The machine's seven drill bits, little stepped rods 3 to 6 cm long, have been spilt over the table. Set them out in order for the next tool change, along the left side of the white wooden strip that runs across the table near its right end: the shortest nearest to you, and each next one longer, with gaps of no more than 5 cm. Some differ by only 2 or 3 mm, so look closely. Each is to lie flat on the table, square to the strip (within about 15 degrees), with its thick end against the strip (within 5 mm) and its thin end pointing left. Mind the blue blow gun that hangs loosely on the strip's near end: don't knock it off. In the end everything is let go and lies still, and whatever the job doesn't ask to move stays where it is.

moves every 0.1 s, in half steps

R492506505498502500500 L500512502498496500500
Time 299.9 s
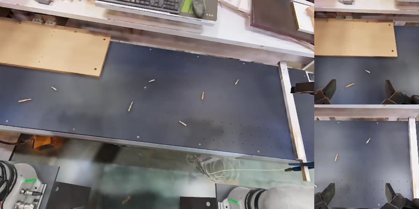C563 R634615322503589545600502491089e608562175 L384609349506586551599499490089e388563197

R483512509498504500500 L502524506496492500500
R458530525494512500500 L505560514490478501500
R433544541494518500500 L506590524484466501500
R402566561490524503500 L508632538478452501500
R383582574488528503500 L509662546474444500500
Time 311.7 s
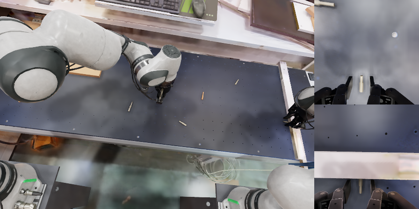C563 R700709334500600501483501401044e651555274 L527709360499600499518501598040e438579311

R486434495498494500540 L488432501500498500540
R455436491498478500540 L458430499500496498540
R427444487496464500530 L427432493500494498537
R385460482496442502520 L377446484500490498528
R354472478494424500510 L340458474500488498520
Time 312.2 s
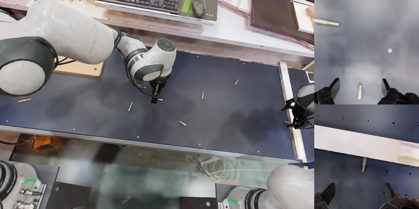C563 R689702335499600502504502400089e644550270 L517704362497600498514502599083e433572310

R334478477496412498500 L316464470502486496511e407376452
R326480477498406496500 L299464465502486494500e402376442
R324480478500404494500 L293464464504486494500
R326480477500402494500 L291460462506486496500
R328480477500402494500 L293460462506484496500
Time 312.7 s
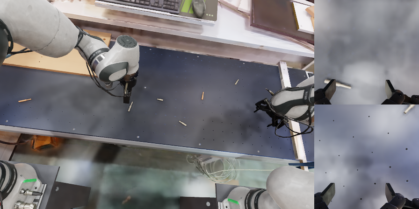C563 R654702333497600501560502420089e633544267 L483704361497600497505504600090e419558306

R332480479500402494500 L297462459506484496500
R335480483501402492500 L299464461506484496500
R337482485503402492500 L301466463508486495500
R337482487504402494500 L303466465508486495500
R337484489504402494500 L305468465508486495500
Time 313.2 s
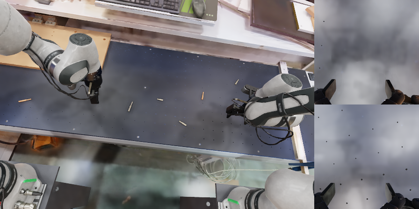C563 R619701330497600499596503471089e622541266 L445703358497600496495504600090e405548300

R337484493504402494500 L307468465508484495500
R337486495504402494500 L309470466508484495500
R335490497504402494500 L312472468510484495500
R334496499504402496500 L314474468510486495500
R340508503504402496500 L316478470510486497500
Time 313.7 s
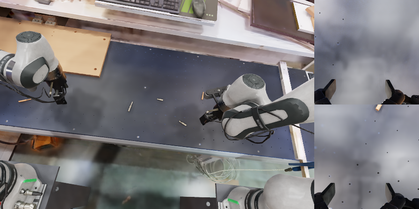C563 R586700327499600500594501534089e613541268 L408702355499600495484505599090e393542294

R342520508502404498500 L318482470510486497500
R361532513500412498500 L324492474510486499500
R377540516498420498500 L332502475508486499500
R411542520498436496500 L356512479508486499500
R435542522498448496500 L377522484508488499500
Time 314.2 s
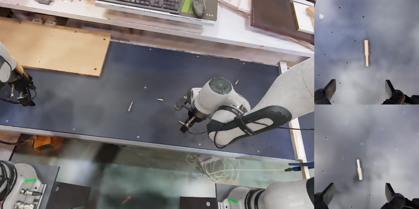C563 R560705325497600501564501577089e609545277 L374704351500600496475504597090e383542293

R464536524498466494500 L409528488508490499500
R484530527500480494500 L431530492506492500500
R498522526499490492500 L460526499506494502500
R504516526501494492500 L478520505506496502500e496514524
R506510524501496492500 L495512508508498501500
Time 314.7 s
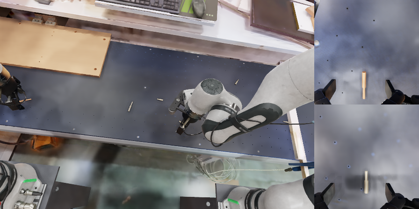C563 R556709325496600499556503583089e608549283 L362709349500600496471504595090e378545297

R506506524503496492500 L501506508508500501500
R506504524503498492500 L505500508506500502500
R506502524504498494500 L503496508506500502500
R505502522504498494500 L503494508506500502500
R505502518502500494500 L502494506506500502500
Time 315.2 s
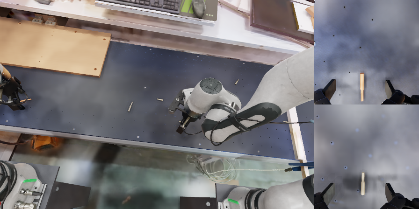C563 R557709327498600500554501584089e607550284 L362710350500600497471503596090e378545299

R503502512 L502494502
R500502506 L504496498
L502496494
L501496492
L502496494
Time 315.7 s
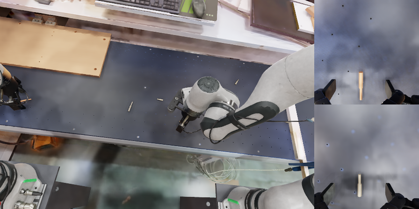C563 R557710328500600500555500584089e607550285 L363710350500600499471501596090e378545299

L502496496
L502494500
L500494500
L500494500
L500496500
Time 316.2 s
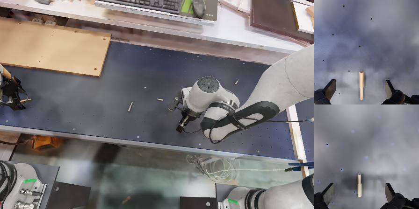C563 R557710328500600500555500584089e607550285 L363710350500600499471501596090e378545299

hold
hold
hold
hold
R500498498500500500460 L500500500500500500460
R500498498500500500460 L500500500500500500460
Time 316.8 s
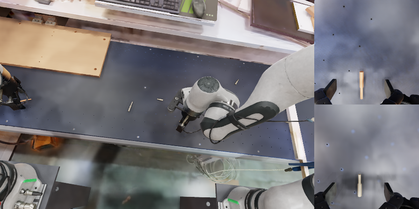C563 R557710328500600500555500584080e607550285 L363709350500600499471500596083e378545298

R500498496500500500460 L500500500500500500460
R498498496500500500460 L500500500500500500460
R500498496500500500460 L500500500500500500460
R500498496500500500460 L500500500500500500460
R500498496500500500460 L500502498498500500460
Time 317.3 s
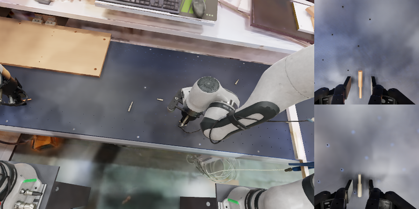C563 R556709328500600500555500584028e607550284 L363709350499600500471500596036e378545298

R500502496500500500467 L500504496498500498460
R502498496500500500478 L500506496498500498469
R504498496500500500488 L502508496498500498478
R504498498500500500493 L502508496498500498487
R504498498500500500493 L502508498498500500493
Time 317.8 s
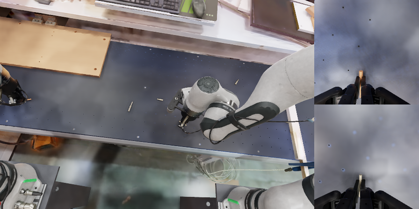C563 R556709328500600500555500584007e607550284 L362709350500600500471500596007e379544297

R504486498500500500493 L502494498498500500493
R504472498 L502480498498500500494
R512450499 L510458495498504500494
R522430501 L516436499498510500494
R557436506502494498493 L544432499502532500494
R589446508502490498493 L572436497504550502494
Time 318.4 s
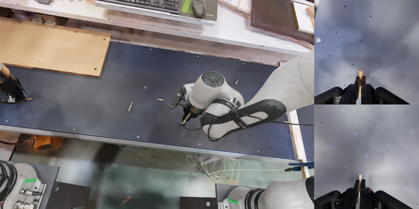C563 R558702329499600499555501584007e610546278 L366704350501600498478502598007e381542293

R635466513502488498493 L615452488504576502494
R665480515502486498493 L649466482504596502494
R684488520502484498493 L673476479504608502494
R686492522502482500493 L681480478504614502494
R682492524504482502493 L681482482504616502494
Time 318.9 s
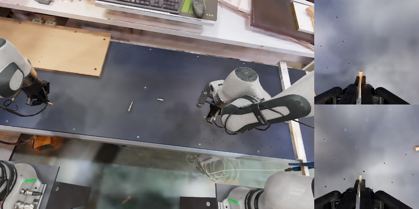C563 R590700332501600497548502588007e617542269 L396701345501600497539502592007e389539286

R682492528506482504493 L679482484506616502494
R682492530506482504493 L679484486506616502494
R683492532506482504493 L680484488506616502494
R681492534506482504493 L682486494506616500494
R679492540506482504493 L684488498504616500494
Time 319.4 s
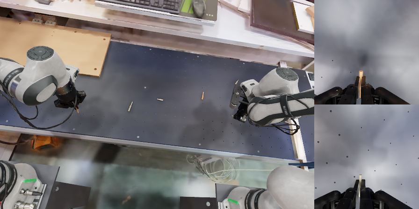C563 R626699335502600498539501592007e626541266 L430699339500600500592500540007e398539285

R679494544504482504493 L688494500502616500494
R679500544502480506493 L692500499500616502494
R679506544500480506493 L696502499500616500494
R681512544500480506493 L698504499500616500494
R677522544500482506493 L698506501500616500494
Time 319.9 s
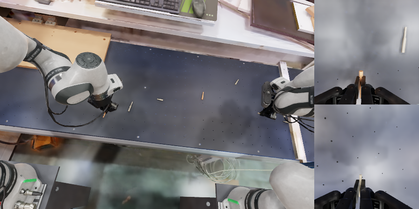C563 R661697340503600499530500595007e638544265 L465698335500600500594500466007e406543291

R675532545500482506493 L698508501500616500494
R659542542500482506493 L701508503500616500494
R643552539500482506493 L703508503502614500494e579574571
R615554535500484504493 L701512505502614500494e583582569
R592554530500486504493 L697514505502614500494
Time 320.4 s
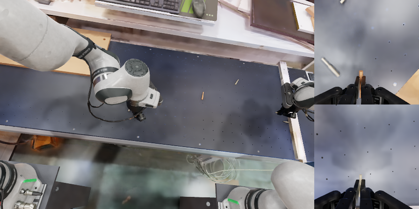C563 R688702344501600500522500597007e652553267 L500698331500600500546500411007e418553301

R570548523500488504493 L677522508502608500494
R555540518500490502493 L657530514502602500494
R549530511500492502493 L626540520502582500494
R546524505500494502493 L602546523502566500494
R542518503 L572544525504542500494
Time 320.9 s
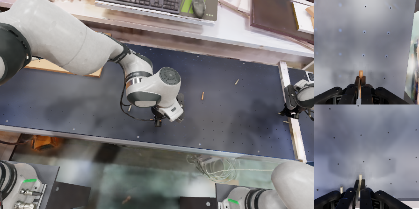C563 R696707345500600500520500598007e659558269 L523703328500600498490498400007e429567309

R538516501 L550538525504526500494
R530514502 L532528526506514500494
R524512502 L522520527506508500494
R518512503 L518510527508504499494
R516510503 L516504527508502499494
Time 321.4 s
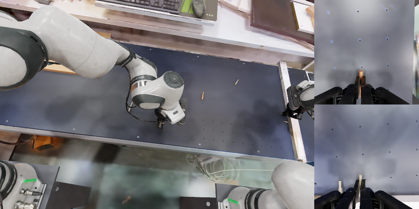C563 R699707345500600500520500598007e660560269 L526709328500600497483497402007e432573312

R514510503 L516500527508502499494
R514510503 L514500527508502499494
R512512503 L514500525508502499494
R512512503 L512500525508502499494
R510510503 L512500525508502499494
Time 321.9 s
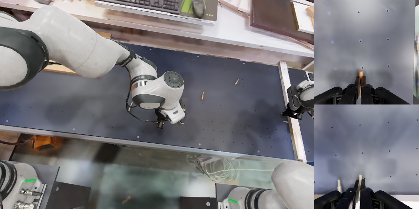C563 R700708345500600500519500598007e661560269 L527709328500600497483497402007e433573312

R508508501 L512500525508502499494
R504504502 L511500521506500500494
L509500513
L504500506
hold
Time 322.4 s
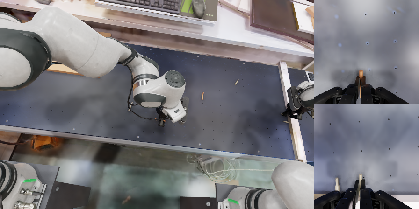C563 R701709345500600500518500598007e662561270 L528709331501600500481500402007e433574312

hold
hold
hold
hold
hold
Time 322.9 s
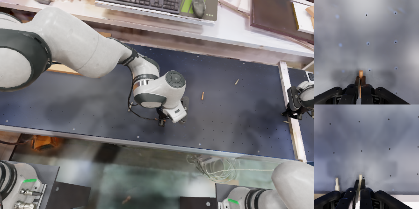C563 R701709345500600500518500598007e662561270 L528709331501600500482500402007e433574312

hold
hold
R498496500500500498540 L498498498500502500540
R498494500500500498540 L498496498500502500540
R500482500500500500540 L498482498500502500540
R500470498500500500540 L498470498500500500540
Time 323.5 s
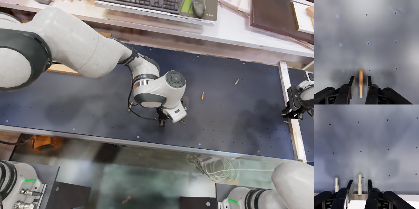C563 R701708346500600500517500598034e661561270 L528709331501600500482500402031e433574312

R494452496500500500540 L492444499500500500540
R486440497500502500540 L486418499500500500540
R454448497500502502540 L454410501500500500540
R424460495500502504530 L422414499498500500537
R375478494500502504520 L369432495496500500528
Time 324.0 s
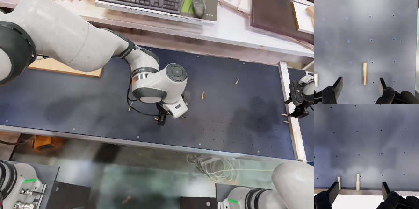C563 R697700348501600500516500599083e656556268 L525699333500600502483502402074e428567310

R343490494500504504511 L329446493496502500520
R319496498 L303456491496502498511
R310496503502506500500 L293460490
R310494503504506500500 L287460488
R314492504504508500500 L287460488
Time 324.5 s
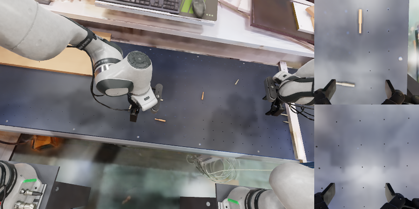C563 R663700350500600497515503599089e645550271 L494693335500600499483499401090e410552303

R318490504506508500500 L287460490
R320492504506508500500 L287460492e450408323
R320492506506508500500 L285464496508502499500e479422299
R320494506506506502500 L284464500510502501500
R320494510506506502500 L286462504514502501500
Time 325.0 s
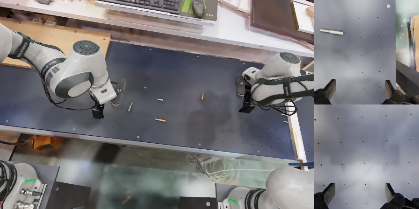C563 R627699353501600497515502599089e632547275 L459688334501600493483494402090e401539280

R320494510506506502500 L288460510516502501500
R322496512504508502500 L290460512516502501500e505486325
R323496514504506502500 L294464510514502501500e500494350
R323498518504506502500 L308468505510502501500
R323498522504506502500 L320472500508502501500
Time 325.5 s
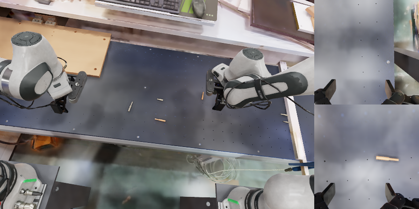C563 R592698354501600499515501599089e620547279 L424683337501600498482499402090e400535257

R321502526502506502500 L351476496
R321508526 L377480494
R321516528 L411486492
R322522530 L435490490
R328536529 L459494489
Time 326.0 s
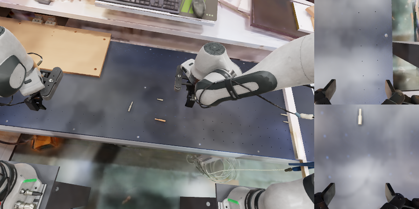C563 R557696357500600501515499599089e609551286 L406680338501600500482500402090e399536250

R334546531 L471498488
R356556532 L479500489
R374562530 L481500489
R406560528 L481500489
R428556527 L481500489
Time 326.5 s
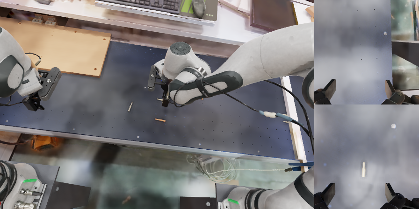C563 R533702358500600500515500599089e598560294 L405680338501600500482500402090e399536249

R457548523 L483500491
R477542520 L490500495
R491534517 L496498496
R497526514
R499520510
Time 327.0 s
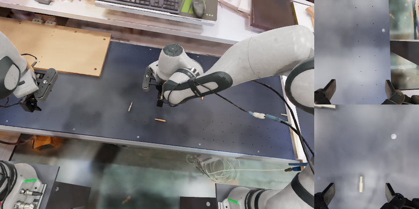C563 R527707360499600500516501599089e595566298 L402679337501600501482501402090e399536247

R499518508
R498516506 L504502502
R498516506 L504502502
R498514506
R498510504
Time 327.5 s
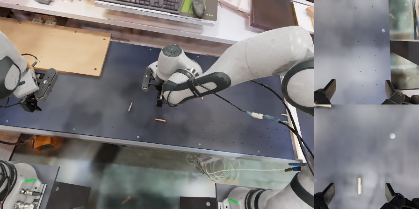C563 R527708361500600500517500598089e595567299 L403679337501600501481501402090e400536246

R498506502
hold
hold
hold
hold
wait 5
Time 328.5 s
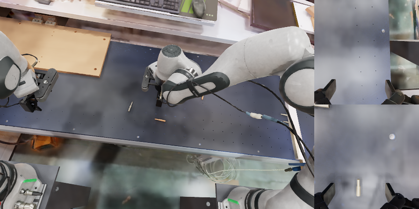C563 R527709361500600500518500598089e594568300 L403679337501600500481501402090e400536247

hold
hold
hold
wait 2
R502498498500500500460
R502500494500500500460
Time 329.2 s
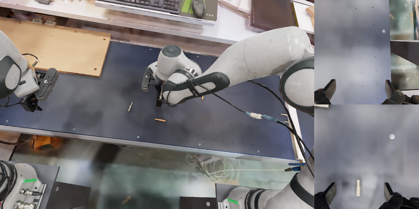C563 R527709361500600500518500598080e594568300 L403679337501600500482501402090e399536247

R502500494500500500460
R501500492500500500460
R501500492500500500460
R501500492500500500460
R502500494500500500460
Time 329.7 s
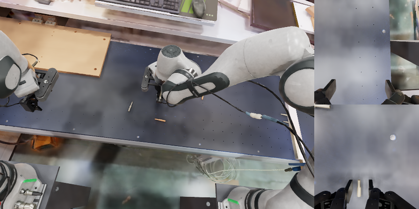C563 R527709361500600500518500598027e594568300 L403679337501600500482501402090e399536247

R504500494500500500468
R504502494500500500478
R504502494500500500489
R502502496500500500493
R502502498500500500493
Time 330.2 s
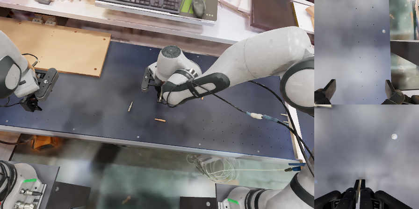C563 R527709360500600500517500598007e594567299 L403679337501600500482501402090e399536247

R500488500500500502493
R500474500
R508454499
R514434499
R543436489
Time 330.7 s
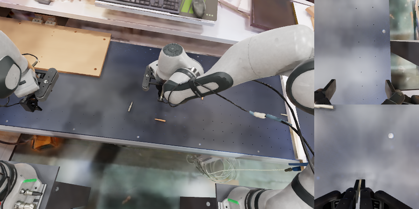C563 R528705361500600501518499598007e596564297 L403679337501600500482501402090e399536247

R573446479
R620464466
R650476458
R669484453
R677486448
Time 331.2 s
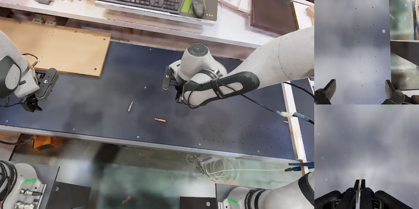C563 R553701357501600500519500598007e606554289 L403679337501600500482501402090e399536247

R677484446
R675482448
R673480451
R671480453
R670480457
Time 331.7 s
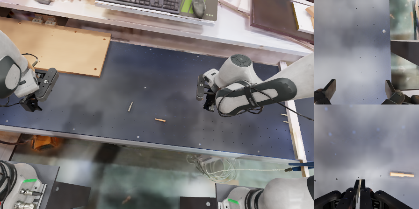C563 R589701347501600498519502598007e617546278 L403679337501600501482501402090e399536247

R670480459
R672482463
R672484467
R674486468
R674488470
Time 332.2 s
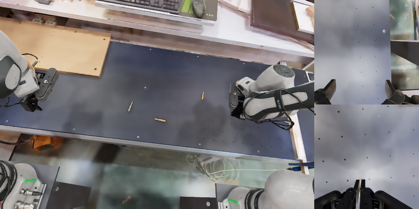C563 R621700339500600498519502598007e624542269 L403679337501600501482501402090e399536247

R675488472
R675490474
R675492476
R675494478504496502493
R673500485
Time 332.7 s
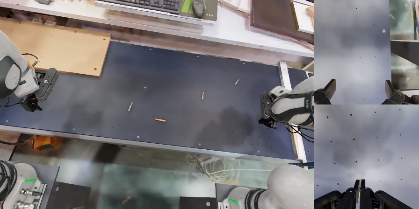C563 R659699328501600498520502598007e633542263 L403679337501600501482501402090e399536247

R672510489
R652526496502496504493
R636540499502496504493
R609546507500494506493
R589548512500494504493
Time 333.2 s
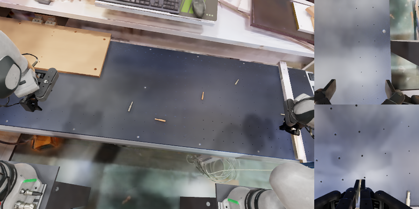C563 R684702322502600499521501598007e642545262 L403679337501600501482501402090e399536247

R569544517502494504493
R557538518502494504493
R551530521502492504493
R549526519502492502493
R545520519502494502493
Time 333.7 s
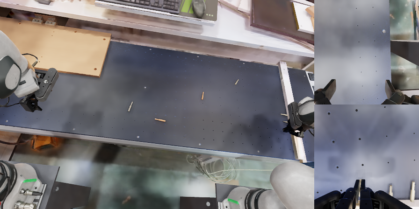C563 R692706321501600499521501598007e649549264 L403679337501600501482501402090e399536247

R541516517502494502493
R535514518502494502493
R529512516502494502493
R523510517502494502493
R519510517500494502493
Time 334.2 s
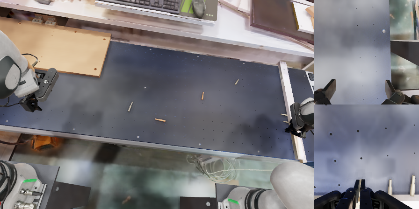C563 R695707321501600499520500598007e651550264 L403679337501600501482501402090e399536247

R517510517500494502493
R517510517500494502493
R517510515500494502493
R513510513
R509508507
